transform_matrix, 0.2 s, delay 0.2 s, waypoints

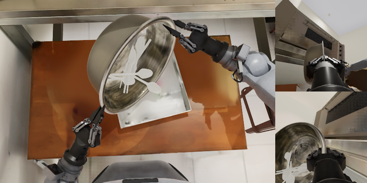R 550 -104 230, 45 87 21, 84 -49 21, 19. L 309 94 206, 71 -52 48, -66 -72 19, 5. Camera 122 4 1014, 27 -1 -96, -5 -100 0
right matrix: -0.290 0.842 0.455 0.550 -0.081 -0.495 0.865 -0.104 0.954 0.214 0.211 0.230; gripper: 0.019
left matrix: -0.247 -0.662 0.708 0.309 0.455 -0.724 -0.518 0.094 0.855 0.195 0.480 0.206; gripper: 0.005

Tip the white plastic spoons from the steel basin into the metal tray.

right matrix: -0.324 0.834 0.446 0.549 -0.130 -0.506 0.853 -0.104 0.937 0.219 0.273 0.234; gripper: 0.000
left matrix: -0.277 -0.662 0.697 0.311 0.423 -0.735 -0.531 0.095 0.863 0.148 0.483 0.203; gripper: 0.000
